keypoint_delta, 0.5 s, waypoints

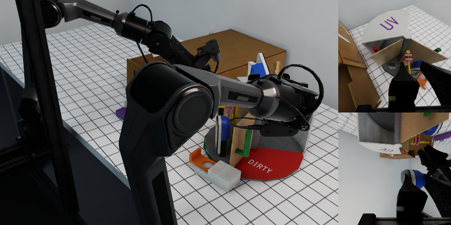R 205 362 701, 0 29 96, -100 1 -1, 34. L 127 453 810, 69 72 0, 1 -1 -100, 40. Camera 626, 0 53 85, 100 0 0

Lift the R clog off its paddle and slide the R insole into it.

R499496497467496500535494501 L501510499498502504499501495
